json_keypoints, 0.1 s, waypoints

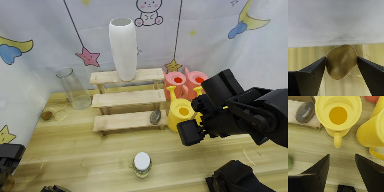R 157 -185 133, 35 6 -93, 17 -99 0, 45. L 81 427 69, 4 43 -90, 100 -7 1, 52. Camera -12 13 532, 63 -7 -77, -12 -99 -1
{"right": {"points": [114.5, -192.2, 245.5, 151.3, -153.5, 133.3, 162.4, -217.3, 133.6]}, "left": {"points": [76.7, 375.3, 177.2, 117.1, 424.5, 69.2, 45.0, 429.3, 68.6]}}

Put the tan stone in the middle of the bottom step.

{"right": {"points": [115.4, -192.2, 245.1, 151.1, -152.2, 132.5, 163.3, -218.5, 133.0]}, "left": {"points": [79.2, 355.2, 177.5, 104.4, 403.4, 69.4, 73.1, 408.6, 69.1]}}
